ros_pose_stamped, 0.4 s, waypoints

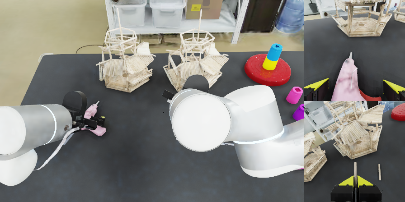R 620 -41 103, 75 -1 -67, -32 -89 -33, 3. L 627 265 16, 66 -24 -71, -35 -94 0, 85. Camera 94 41 690, 67 2 -74, 0 -100 -2
right_pose: {position: {x: 0.6197, y: -0.0410, z: 0.1026}, orientation: {x: -0.886, y: 0.218, z: -0.398, w: 0.090}}
right_gripper: {position: 0.0030}
left_pose: {position: {x: 0.6269, y: 0.2652, z: 0.0164}, orientation: {x: 0.910, y: -0.163, z: 0.375, w: 0.067}}
left_gripper: {position: 0.0845}

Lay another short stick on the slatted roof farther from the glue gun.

right_pose: {position: {x: 0.6683, y: -0.0856, z: 0.1259}, orientation: {x: -0.878, y: 0.143, z: -0.409, w: 0.204}}
right_gripper: {position: 0.0000}
left_pose: {position: {x: 0.6270, y: 0.2653, z: 0.0164}, orientation: {x: 0.910, y: -0.162, z: 0.376, w: 0.068}}
left_gripper: {position: 0.0849}
